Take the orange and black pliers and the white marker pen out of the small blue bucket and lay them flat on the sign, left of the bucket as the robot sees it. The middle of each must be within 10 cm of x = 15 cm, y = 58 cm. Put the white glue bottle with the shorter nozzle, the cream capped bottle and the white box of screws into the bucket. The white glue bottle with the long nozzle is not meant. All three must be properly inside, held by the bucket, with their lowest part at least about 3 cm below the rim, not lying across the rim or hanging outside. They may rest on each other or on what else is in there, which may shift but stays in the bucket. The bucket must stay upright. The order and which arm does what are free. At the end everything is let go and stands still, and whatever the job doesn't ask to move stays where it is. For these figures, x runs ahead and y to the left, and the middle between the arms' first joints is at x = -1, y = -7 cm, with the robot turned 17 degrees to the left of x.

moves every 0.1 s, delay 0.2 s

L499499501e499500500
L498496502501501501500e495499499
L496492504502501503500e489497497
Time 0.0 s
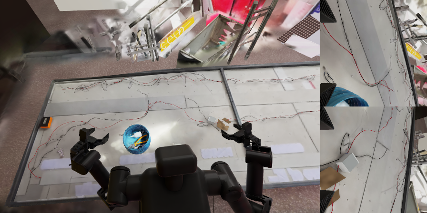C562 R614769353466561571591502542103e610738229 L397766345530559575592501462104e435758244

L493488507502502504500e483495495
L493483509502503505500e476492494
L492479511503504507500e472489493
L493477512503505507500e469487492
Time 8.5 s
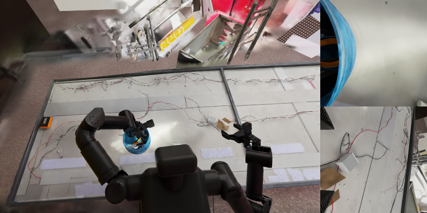C562 R614769353466561571591502542103e610738229 L468805341523597498534490407067e410676314

hold
hold
hold
hold
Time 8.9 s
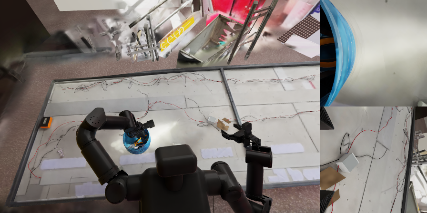C562 R614769353466561571591502542103e610738229 L469806341523597498534490407067e411677314

hold
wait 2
L499500501500491500460
L499500502500483500460
L498500499499487499460
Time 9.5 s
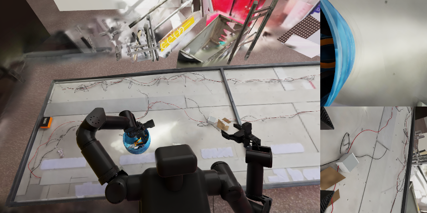C562 R614769353466561571591502542103e610738229 L469806341523597499537490407063e410677314

L499500497499494499460
L498500499500497500466
L499500499500499500466
L499500498499500500466
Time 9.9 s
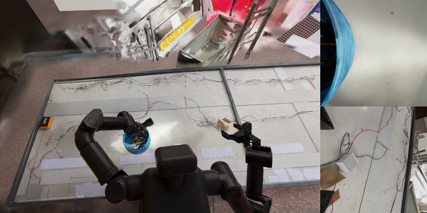C562 R614769353466561571591502542103e610738229 L469806342523597502550490414035e408678313

L499501498
L500495501501500498490
L501489504503500495490
L501489504503499495490
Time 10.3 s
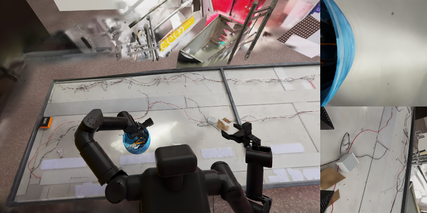C562 R614769353466561571591502542103e610738229 L469806342524597502550490414035e408678312

L500488503503499494490
L499486502504500493490
L498484502505499492490
L498484501505499492490
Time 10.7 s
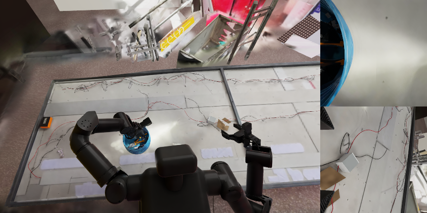C562 R614769353466561571591502542103e610738229 L469802343531595507549490413035e402677308

L497484500505499491490
L497483501505500491490
L497485501504499492490
L498485501505499492490
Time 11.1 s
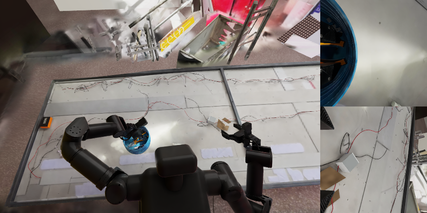C562 R614769353466561571591502542103e610738229 L468796344541590514548491413035e394677299

L498484500505500491490
L497483499505499491490
L497484500505499492490
L499484500503499494490
